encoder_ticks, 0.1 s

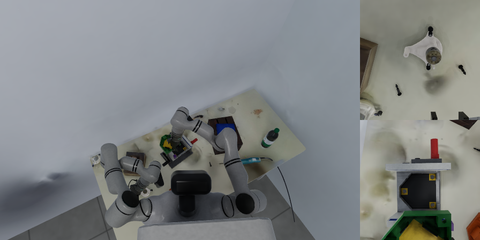R joints 103 99 -114 -48 -99 -101 296, 340 44 245, 0 10 -100, -81 -59 -6, 2. L joints -60 -84 151 126 101 107 -213, 126 282 115, -13 45 -88, -96 -28 0, 39. Camera -146 48 1287, 54 -4 -84, -4 -100 2
3217,3176,746,1500,927,895,5412,2,1362,1088,3769,3481,3202,3265,-375,39

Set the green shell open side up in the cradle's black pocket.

3176,3170,728,1525,910,911,5347,0,1362,1088,3769,3481,3202,3265,-375,39
